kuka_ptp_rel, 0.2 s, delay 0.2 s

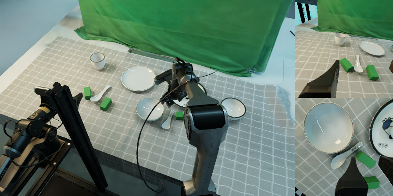R joints 28 104 -76 -4 52 -26, 337 -110 111, 15 9 -99, 81 -58 7, 48. L joints 4 -1 3 -14 16 8, 180 293 150, 97 0 -25, 3 -99 12, 99. Camera -255 -230 875, 58 23 -78, 38 -92 0

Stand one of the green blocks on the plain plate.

R: PTP_REL {A1 1.79, A2 2.00, A3 -1.75, A4 -4.31, A5 2.62, A6 -8.25}
R: GRIP(48.4)
